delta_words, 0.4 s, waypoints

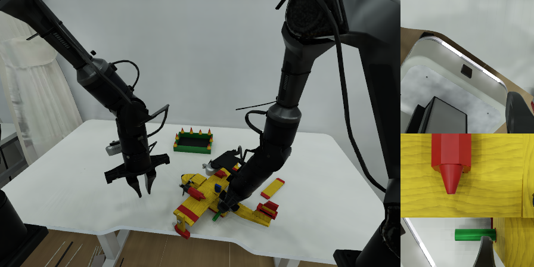R 76 457 394, -33 91 24, 61 1 79, 59. L -142 391 371, 0 100 -1, 87 0 49, 18. Camera 511, 0 52 85, 100 0 0

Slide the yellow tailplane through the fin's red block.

R left 7 down 8 away 7 tipaway 1 open 1 L open 1
